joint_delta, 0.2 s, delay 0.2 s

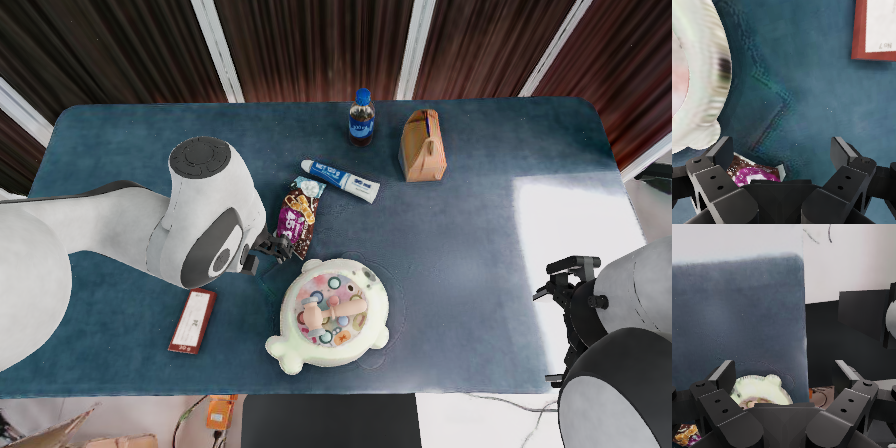R joints 0 -40 0 -153 1 113 46, 335 -251 310, 0 1 -100, -100 3 0, 85. L joints 17 17 -25 -134 14 149 124, 507 164 85, 0 0 -100, 16 99 0, 85. Camera 263 -7 767, 42 3 -91, 4 -100 -1

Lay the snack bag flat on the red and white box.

L464547504570520470468499
